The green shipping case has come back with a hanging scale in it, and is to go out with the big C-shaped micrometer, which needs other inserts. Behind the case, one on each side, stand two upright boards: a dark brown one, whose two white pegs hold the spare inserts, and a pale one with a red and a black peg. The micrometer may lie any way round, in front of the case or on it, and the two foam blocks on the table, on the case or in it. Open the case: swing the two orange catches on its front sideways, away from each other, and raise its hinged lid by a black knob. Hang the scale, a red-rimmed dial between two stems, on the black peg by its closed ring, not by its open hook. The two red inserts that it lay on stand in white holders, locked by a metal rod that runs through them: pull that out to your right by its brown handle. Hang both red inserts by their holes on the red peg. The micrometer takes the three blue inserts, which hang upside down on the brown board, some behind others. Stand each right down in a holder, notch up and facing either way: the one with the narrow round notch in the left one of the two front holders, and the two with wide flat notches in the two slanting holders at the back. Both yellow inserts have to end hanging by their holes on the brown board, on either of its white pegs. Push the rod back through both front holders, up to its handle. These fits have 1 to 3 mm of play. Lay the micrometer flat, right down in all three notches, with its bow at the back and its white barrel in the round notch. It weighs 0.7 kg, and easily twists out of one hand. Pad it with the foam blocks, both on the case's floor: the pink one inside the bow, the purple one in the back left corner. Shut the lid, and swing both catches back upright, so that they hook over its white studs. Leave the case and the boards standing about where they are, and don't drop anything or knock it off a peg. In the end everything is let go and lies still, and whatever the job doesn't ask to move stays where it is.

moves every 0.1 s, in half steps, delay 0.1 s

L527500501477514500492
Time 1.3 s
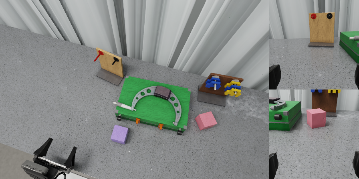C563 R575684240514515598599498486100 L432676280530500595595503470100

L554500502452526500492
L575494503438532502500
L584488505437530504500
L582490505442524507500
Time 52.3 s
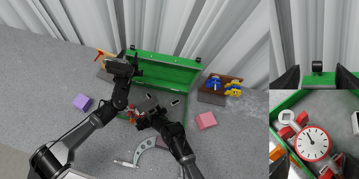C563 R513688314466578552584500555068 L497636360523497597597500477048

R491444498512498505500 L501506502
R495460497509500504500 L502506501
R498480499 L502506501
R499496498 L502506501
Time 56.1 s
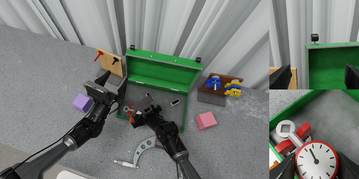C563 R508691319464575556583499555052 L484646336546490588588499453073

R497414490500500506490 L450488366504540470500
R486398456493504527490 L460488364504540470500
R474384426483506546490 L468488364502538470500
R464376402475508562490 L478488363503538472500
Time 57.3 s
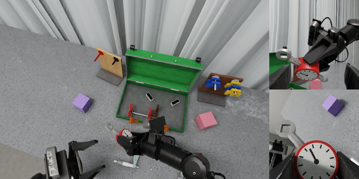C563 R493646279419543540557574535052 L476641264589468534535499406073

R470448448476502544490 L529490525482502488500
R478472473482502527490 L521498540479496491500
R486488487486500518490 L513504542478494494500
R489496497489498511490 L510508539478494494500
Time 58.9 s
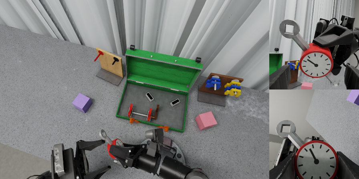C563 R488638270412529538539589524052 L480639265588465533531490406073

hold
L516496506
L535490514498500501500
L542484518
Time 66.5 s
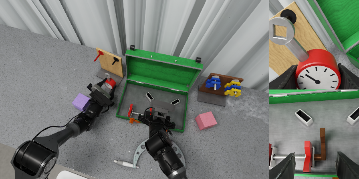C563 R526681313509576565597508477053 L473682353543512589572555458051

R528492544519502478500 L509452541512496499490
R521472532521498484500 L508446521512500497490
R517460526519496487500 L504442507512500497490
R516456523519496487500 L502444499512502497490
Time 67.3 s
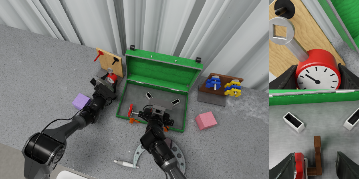C563 R528687317517573566596502473053 L474684360539513591572558461051

R516466514513496488500 L499454498509500495490
R515476509508498490500 L499468498507500496490
R512486505504500493500 L500486500
R509492504 L500496500
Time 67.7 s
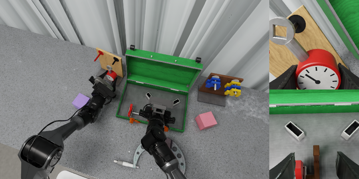C563 R529683319518569570597500475053 L474678360540508591572558463051

R507494502
R504496501
hold
hold
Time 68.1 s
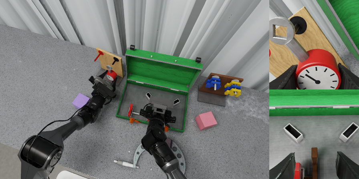C563 R530683320519568571597499475053 L474678360540508591573558463051

hold
hold
hold
hold
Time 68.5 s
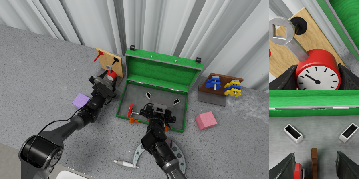C563 R530682320519568571597499475053 L474678360540508591573558463051

hold
hold
R500514506500498500472 L504506507
R499526513500498500472 L508510514
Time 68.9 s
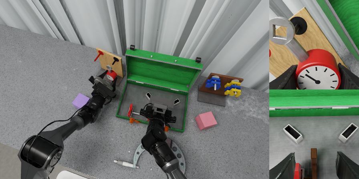C563 R530682320519568571597499474047 L474677360540508591573558463051

R498538517500498500485 L511514520
R497550519 L511520520
R495554520 L508520516
R496550518 L507516513
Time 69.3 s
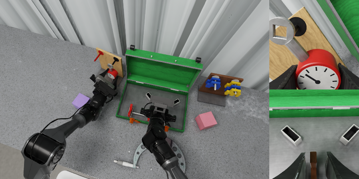C563 R531685322520568571597499474026 L475678363540507591573558464051

R495540514 L504512507
R496532509 L503510503
R495524505 L502510501
R497518503 L502508501
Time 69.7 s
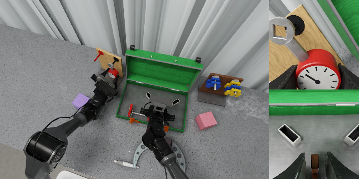C563 R531690324519568571597499475026 L476679364540507591573558464051

R496516501 L502508501
R496516501 L501508502
R496514501 L501506502
R496514501
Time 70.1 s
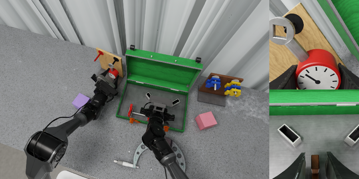C563 R531690324519568571597499475026 L476680364540507591573558464051

R498512499
R498508499
R500504500
hold
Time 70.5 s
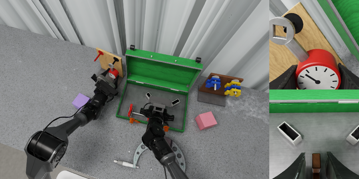C563 R531692324519568571597499475026 L476680364540507591573558464051

hold
hold
R500500500500500500475
R500500500500500500475
R500500500500500500489 L501502502
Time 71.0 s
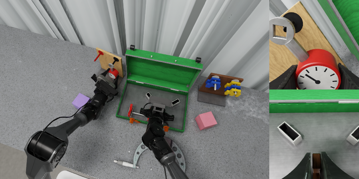C563 R531692324519568571597499475011 L476680364540508591573558463051

R500500500500500500491
R500500500500500500491 L502502501
R500500500500500500491
R517500495 L501502502
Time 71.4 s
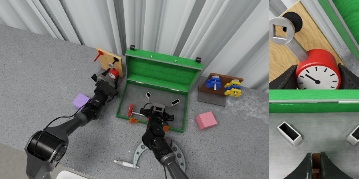C563 R531692324519568571597499475010 L476680364540508591573558463051

R535500491 L501502502
R550500487
R560498484 L502500501
R560498484
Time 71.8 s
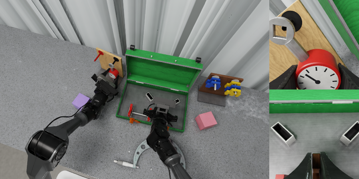C563 R535692323518568571597500476010 L476680364540508591573558463051

R558498485 L501500504
R554498486
R554500486 L503500503
R554500486
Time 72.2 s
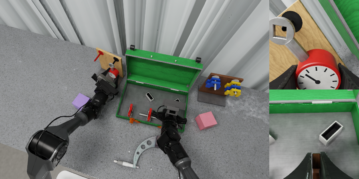C563 R544692321518568571597500475010 L476680365540507591573558464051

R552500486499500498491
R548500487 L502502501
R544502488 L502502501
R535500491 L502500501
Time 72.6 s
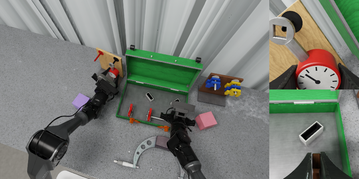C563 R553692319519568571597500475010 L476680365540507591573558464051

R525500493 L502500501
R514500496 L503498503
R507500496 L503500503
hold
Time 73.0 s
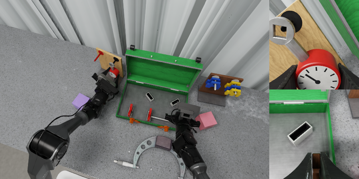C563 R557692318519568571597499475010 L476680366540508591573558464051

L502500501
hold
L503498503
hold
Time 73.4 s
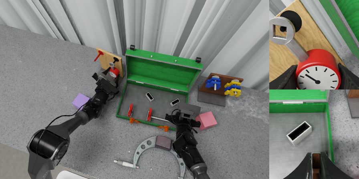C563 R557692318519568571597499475010 L477680366540508591573558464051

hold
L502500501
L502500501
L503500503
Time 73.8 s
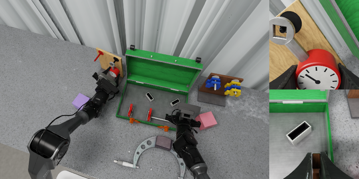C563 R557692317519568571597498475010 L477680366540508591573558463051

hold
hold
L501500502
hold
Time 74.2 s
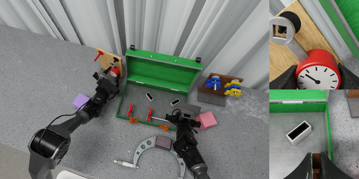C563 R557692317519568571597499475010 L477680367540508591573558463051

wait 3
R498500501500500500525 L503500505
R498500501500500500525 L507500511
R498500501500500500518 L507500513
L507502511
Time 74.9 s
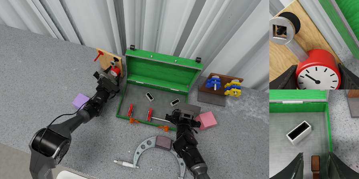C563 R557692317519568571597499475032 L478680368540507591573558464051

L505500505500498500523
L502500501500498500523
L502500499500500500515
hold
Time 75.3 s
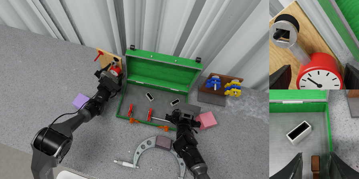C563 R557692317519568571597499475033 L479680369539507592573558464072

L499504498
L499504498
L498504499
R499474496 L498504499
R499448490 L498504499
R470432479501502498500 L499504498
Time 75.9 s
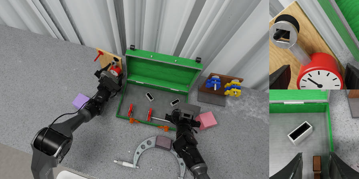C563 R557690317519568571597499475033 L479680369539507592573558464073

R443426472503502497500
R401448464508500498500 L492498484
R378468460510500497500 L484492469
R367486459513502494500 L477486454
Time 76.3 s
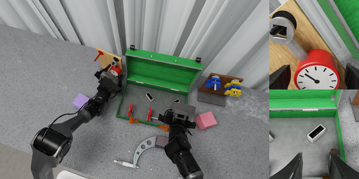C563 R545680313519566573597500475033 L478682368539509591573558463073

R367494461514502492500 L473476447502500499500
R396512476514504492493 L476476457
R428526492512506491493 L481482466
R475530509510508491500 L489486482
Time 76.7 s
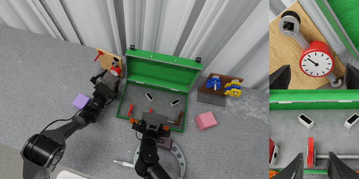C563 R520679307516561578598503478029 L475680360540510591572558462073

R505530517506506490500 L492490492
R523516515503506489500 L496492499
R523508510503506489500 L496494501
R525504508503506489500 L496494501
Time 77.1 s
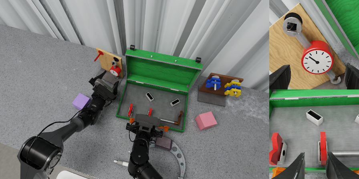C563 R516683307516559579597504477027 L474679358540510591572558462073

R524502506503504489500 L496494501
R524502506501504489500 L496496501
R524502504501504489500 L496496501
R520502505502504491500
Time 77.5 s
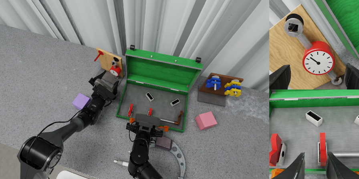C563 R516683308517558579597503477027 L474679358540509591572558463073

R517502502500504494500
R513502501
R510502499
R506502498
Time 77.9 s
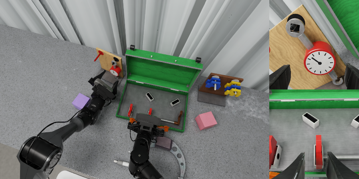C563 R518684309520557580597500476027 L474679358540509591573558463073

hold
hold
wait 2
R503518510
R505536519
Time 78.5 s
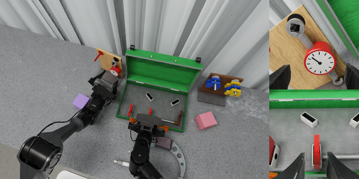C563 R519684309521557579597500475027 L474679358540509591573558463073

R507546525
R503546526500498500500
R499534521
R498524517
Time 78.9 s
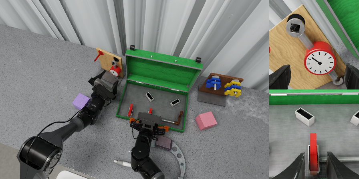C563 R521691312522557579597498474027 L474679358540509591573558463073

R498512509
R497504505
R496498501
R496498501
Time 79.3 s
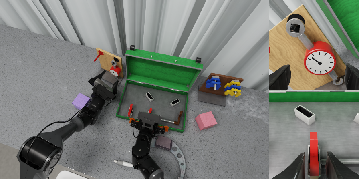C563 R521694313522557579597498475027 L474679358540509591573558463073

R496498501
R496498501
hold
hold
hold
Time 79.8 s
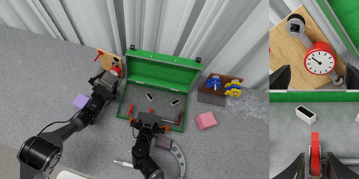C563 R521694314521557579597499475027 L474679358540509591573558463073

hold
R500498500500502500473 L508484469486508477478
R500498500500502500473 L515468438471514454478
R500498500500502500487 L522458418460520436489
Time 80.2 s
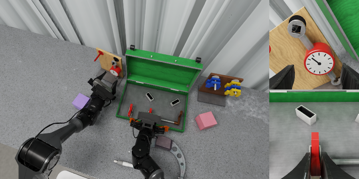C563 R521694314521557579597499475011 L474677355542509590576552460058

R500498500500502500492 L526458412455522433500
R500498500500502500492 L526464410453522432500
R502498499500502500492 L526470410451522434500
R501488502 L528472410451524434500
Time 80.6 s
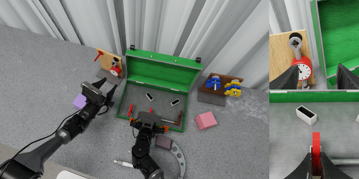C563 R521694314521557579597499475009 L476667343553508585583514447052

R499476504 L528474410451524434500
R499464504 L528476412450524435500
R499454504 L529474414450522435500
R499442502 L529472416451522432500
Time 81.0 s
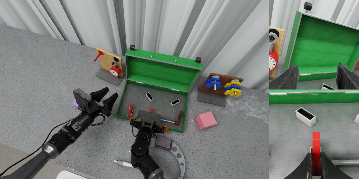C563 R521692314522558578596499473009 L480657325567502575570464439052

R501430502 L530470418451522432500
R496418499500502516492 L535478443458518445500
R493418498494508533492 L539488467466514457500
R487434497488514555492 L537502500477508477500
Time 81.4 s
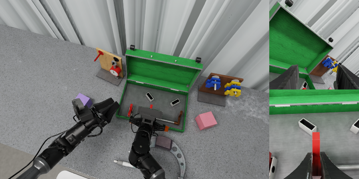C563 R520682314522560577596503471009 L484648312574492566544431443052

R481448499483518569492 L533512522482502488500
R476458502481520577492 L524516527489498497500
R468458504482520581492 L517526524490496501500
R463460508483520583492 L510530522490496503500
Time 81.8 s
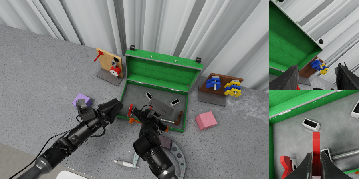C563 R520675313512572568586527457009 L488645311576488564535425445052

R459462511485522585492 L510532522490496503500
R456462514486522587492 L510532522491498505500
R455458516487524590492 L510532522491498505500
R453452519489526592492 L506524515492498502500
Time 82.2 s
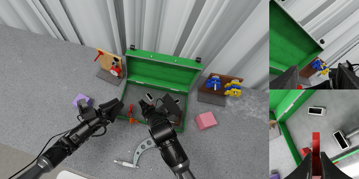C563 R516671312487581557556553437009 L488646312575489565536424446052

R451446519489526592492 L503514510
R450442522490528594492 L501506504
R448432524493530597492
R449428526493532599492
